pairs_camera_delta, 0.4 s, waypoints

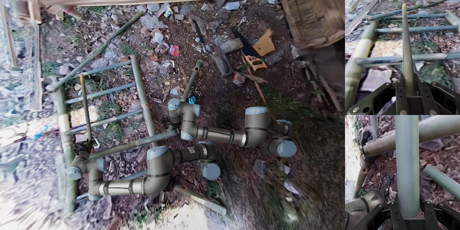R 34 135 1080, 8 66 75, -22 -72 66, 48. L -614 180 1060, -21 -49 84, 96 -25 9, 29. Camera 1256, 0 -20 -98

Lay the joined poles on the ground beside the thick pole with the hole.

R: position x=+147 y=-83 z=+4 rotation rx=+0.1 ry=-0.2 rz=+0.1 grip=-40 | L: position x=+146 y=-81 z=+7 rotation rx=-0.1 ry=-0.1 rz=+0.0 grip=-29
